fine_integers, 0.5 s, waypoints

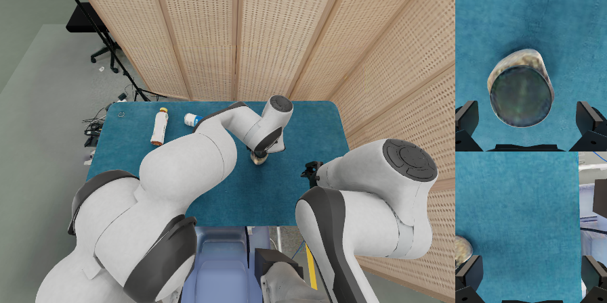R 333 -243 307, 2 2 -100, -100 1 -2, 85. L 544 -130 132, -1 0 -100, -26 97 1, 84. Camera 231 -3 858, 37 3 -93, 8 -100 0
33310,-24252,30681,-21889,22169,52,8492,54386,-13024,13198,4128,-31017,-55,8447

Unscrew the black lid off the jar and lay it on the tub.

33307,-24250,30677,-21890,22169,53,8491,54722,-13789,12457,4076,-31124,-87,8465
